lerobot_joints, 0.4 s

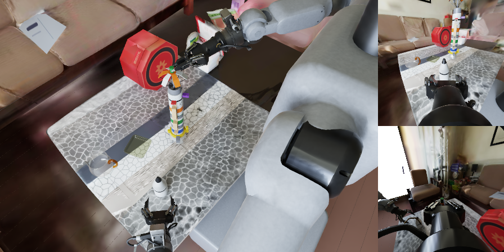R joints -19 22 -34 120 63 -12 -8, 461 -22 429, 49 80 -36, 85 -53 -2, 13. L joints 71 -22 26 -86 -41 -34 9, 304 270 91, 62 -62 -49, -71 -70 -1, 80. Camera 28 449 992, 36 -46 -82, -79 -62 0
{"right_j1.pos": -18.9, "right_j2.pos": 21.9, "right_j3.pos": -33.8, "right_j4.pos": 120.3, "right_j5.pos": 63.0, "right_j6.pos": -12.5, "right_j7.pos": -8.2, "right_grip.pos": 15, "left_j1.pos": 70.6, "left_j2.pos": -22.2, "left_j3.pos": 25.8, "left_j4.pos": -85.5, "left_j5.pos": -41.4, "left_j6.pos": -33.7, "left_j7.pos": 8.5, "left_grip.pos": 91}

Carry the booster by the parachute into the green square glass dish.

{"right_j1.pos": -13.8, "right_j2.pos": 22.7, "right_j3.pos": -30.4, "right_j4.pos": 122.2, "right_j5.pos": 67.5, "right_j6.pos": -18.0, "right_j7.pos": -8.6, "right_grip.pos": 0, "left_j1.pos": 70.6, "left_j2.pos": -22.2, "left_j3.pos": 25.8, "left_j4.pos": -85.5, "left_j5.pos": -41.4, "left_j6.pos": -33.7, "left_j7.pos": 8.5, "left_grip.pos": 91}
